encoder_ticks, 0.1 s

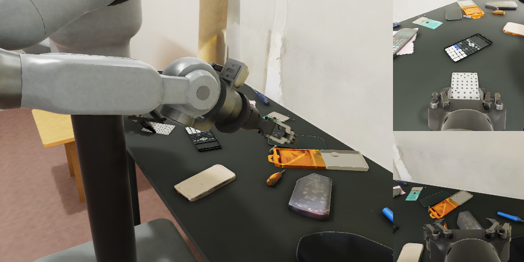R joints 45 -61 -106 138 40 -21 -16, 303 -342 218, 79 19 -58, 26 -97 3, 89. L joints 111 -60 -34 -116 3 12 31, 219 173 9, 50 -52 -69, -72 -70 0, 65. Camera -190 -913 637, 40 78 -49, 89 -46 0
2556,1351,847,3618,2506,1812,1861,89,3306,1364,1666,726,2087,2186,2401,65

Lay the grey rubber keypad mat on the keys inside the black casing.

2556,1351,847,3618,2506,1812,1861,89,3306,1364,1665,726,2086,2185,2401,59
